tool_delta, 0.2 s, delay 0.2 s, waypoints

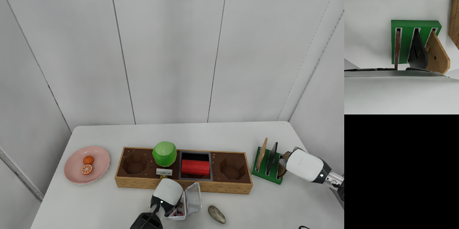R 452 694 476, 10 85 52, -92 -12 36, 11, tips -57 137 171, -52 170 165, -41 122 106, -58 127 97, -85 124 93. L 9 807 364, 12 98 15, 47 -19 86, 13, tips -6 136 182, -6 169 178, 5 124 115, 24 129 113, 45 130 116. Camera 834, -1 68 74, 100 1 0

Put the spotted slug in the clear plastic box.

R523533491491507497516t499495502i499505501 L500500500500500500513t500497501i500503501
